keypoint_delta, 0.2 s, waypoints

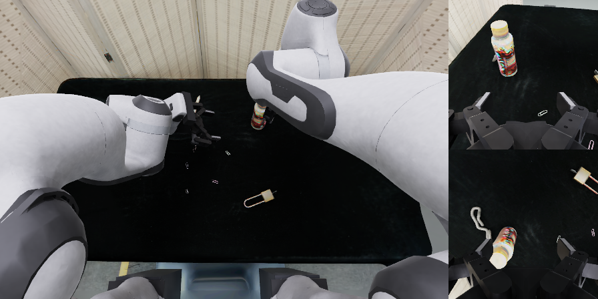R 154 616 396, -2 100 0, -59 -1 -81, 85. L -36 695 383, 76 62 20, 23 4 -97, 85. Camera 852, -1 92 40, 100 1 0

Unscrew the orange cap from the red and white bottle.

R492513528507500495497500503 L521533523514482504511484503
